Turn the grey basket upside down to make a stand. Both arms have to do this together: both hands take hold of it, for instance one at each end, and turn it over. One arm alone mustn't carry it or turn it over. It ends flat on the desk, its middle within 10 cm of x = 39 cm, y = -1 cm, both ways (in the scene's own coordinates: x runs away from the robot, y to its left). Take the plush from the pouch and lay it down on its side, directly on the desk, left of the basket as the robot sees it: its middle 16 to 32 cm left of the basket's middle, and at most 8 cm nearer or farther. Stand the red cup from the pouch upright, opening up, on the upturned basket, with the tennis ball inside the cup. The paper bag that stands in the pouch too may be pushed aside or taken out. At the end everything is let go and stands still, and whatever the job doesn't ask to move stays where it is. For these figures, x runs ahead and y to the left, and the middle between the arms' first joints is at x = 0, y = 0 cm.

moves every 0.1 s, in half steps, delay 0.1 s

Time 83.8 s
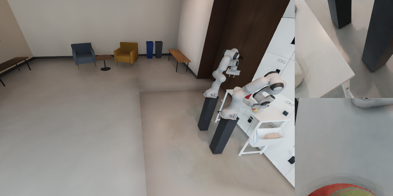C533 R869792618489594533599509508065e820654561 L859748782484590460411505546039e792637735

hold
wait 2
R500468498
R502434498
R504384510496514504500
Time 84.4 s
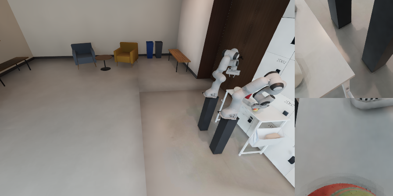C533 R869791618490594534599508508065e820654561 L859748782484590460411505546039e792637735

R503350516488526508500
R497348530477550515500
R490358542467568523500e376410601
R486378559461584526500e397424610
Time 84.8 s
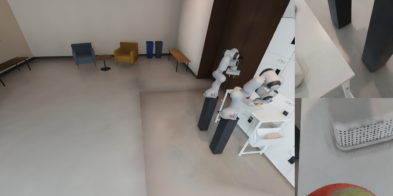C533 R873770624493593536599509494065e804645562 L859748782484590460411505546039e792637735

R485394573461594528500e420442605
R489410586461598524500
R496420594465598523500
R502432602467596519500
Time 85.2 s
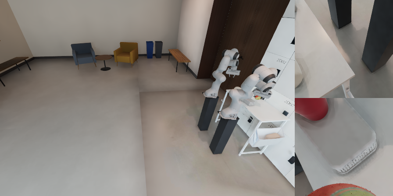C533 R872753637497597523586515451065e792637573 L859748782484590460411505546039e792637735

R506442606469596517500
R507456614471596513500
R507468620472596511500
R507488622474590509500
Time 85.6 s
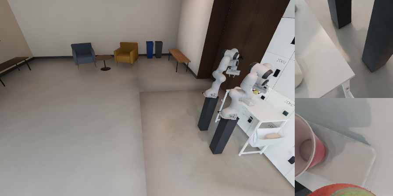C533 R872743651500599514557512418065e790634583 L859748782484590460411505546039e792637735

R505506622474582507500
R504524610480560507500
R502538600484542505500
R499534568488524506500
